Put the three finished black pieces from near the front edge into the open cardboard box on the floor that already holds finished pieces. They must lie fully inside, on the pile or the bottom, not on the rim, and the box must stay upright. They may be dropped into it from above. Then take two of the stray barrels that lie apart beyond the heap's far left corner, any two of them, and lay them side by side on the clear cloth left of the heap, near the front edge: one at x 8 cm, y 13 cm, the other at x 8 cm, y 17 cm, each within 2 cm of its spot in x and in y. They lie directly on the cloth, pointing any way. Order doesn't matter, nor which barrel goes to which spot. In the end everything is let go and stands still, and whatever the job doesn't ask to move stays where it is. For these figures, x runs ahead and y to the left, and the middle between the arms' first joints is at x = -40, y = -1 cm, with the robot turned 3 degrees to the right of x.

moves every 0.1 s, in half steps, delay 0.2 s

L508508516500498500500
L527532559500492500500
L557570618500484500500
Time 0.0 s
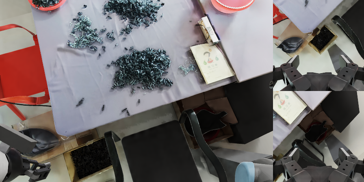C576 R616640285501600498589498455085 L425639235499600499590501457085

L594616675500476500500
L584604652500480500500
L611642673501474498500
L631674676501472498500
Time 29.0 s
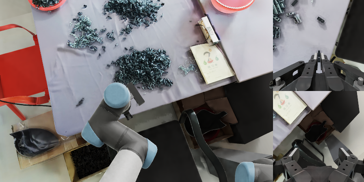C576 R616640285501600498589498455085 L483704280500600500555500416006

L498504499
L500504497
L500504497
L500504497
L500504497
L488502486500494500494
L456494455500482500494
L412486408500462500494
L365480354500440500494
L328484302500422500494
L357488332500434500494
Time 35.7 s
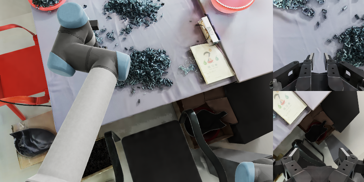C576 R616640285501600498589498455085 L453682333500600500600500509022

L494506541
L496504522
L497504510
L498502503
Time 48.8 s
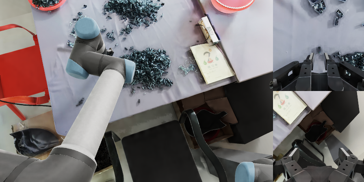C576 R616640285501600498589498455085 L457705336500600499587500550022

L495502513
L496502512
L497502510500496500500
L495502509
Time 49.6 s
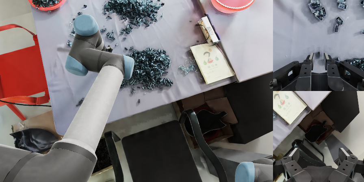C576 R616640285501600498589498455085 L456705339500600499585500552022

L497500508
L497500508
L497500508
L497502508500498500500
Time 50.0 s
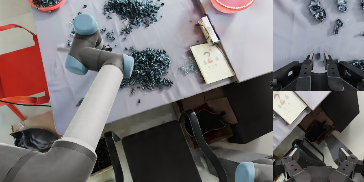C576 R616640285501600498589498455085 L456706340500600499585500553022

L497502508
L497502508500496500500
L498502506
L499500504
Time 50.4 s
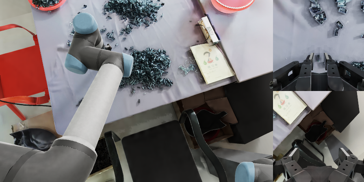C576 R616640285501600498589498455085 L455706341500600499584500554022

hold
hold
hold
hold
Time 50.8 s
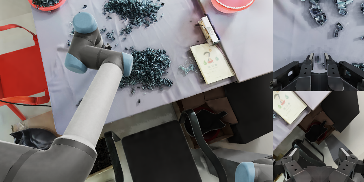C576 R616640285501600498589498455085 L455706342500600499584500555022

hold
L501510498500502500500
L501516498500504500500
L501520498
L501522498
L500524497
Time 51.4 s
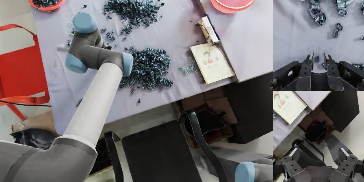C576 R616640285501600498589498455085 L455706342500600499583500555022

L501522496
L501518496
L501514496
L501510496
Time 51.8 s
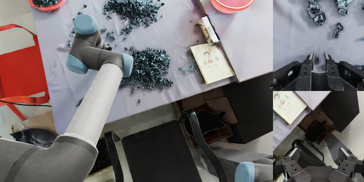C576 R616640285501600498589498455085 L455708342500600500584500554022

L501508496
L501506496
L500504497500502500478
L501502498500502500478
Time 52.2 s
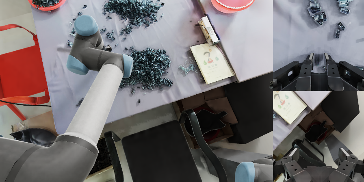C576 R616640285501600498589498455085 L455710342500600500584500554022

L500500500500502500478
hold
L502498501500500500490
L502498501500500500495
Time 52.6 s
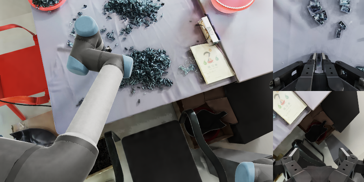C576 R616640285501600498589498455085 L455710342500600499585500553010

L502498501500500500495
L502498501500500500495
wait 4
L499492502
L500484500
L500476500
L500468500
L499460502
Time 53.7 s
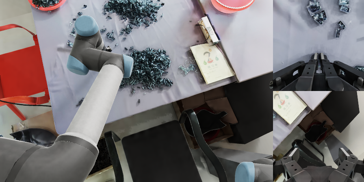C576 R616640285501600498589498455085 L455710342500600499585500553005

L499456502
L500462503
L500470503
L500476503
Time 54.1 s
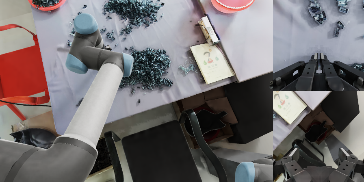C576 R616640285501600498589498455085 L455707341500600499585501553005

L499482502
L499486502
L499488502
L499492502
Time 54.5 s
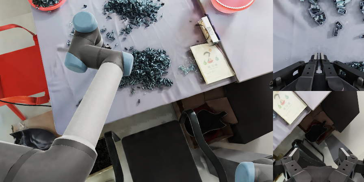C576 R616640285501600498589498455085 L455705342500600499585501553005

L500496500
hold
hold
hold
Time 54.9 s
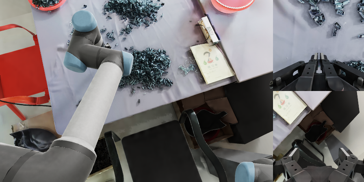C576 R616640285501600498589498455085 L455703342500600500585500553005

L498504499
L498504499
L498504499
L498504499
L498504499
hold
L503504492
L515502471500504500495
L531500441500508500495
L551496403500514500495
L565494365502518501495
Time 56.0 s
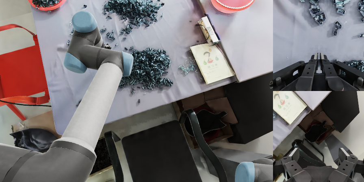C576 R616640285501600498589498455085 L456704341500600499585500553005

L571496332502522501495
L570498306502526501495
L563502290500526500495
L550506287500526500495
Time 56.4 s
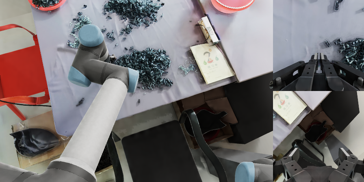C576 R616640285501600498589498455085 L462704326500600499588500547005

L537508298500524500495
L524508323500522500495
L516506366500516500495
L509504411501512498495
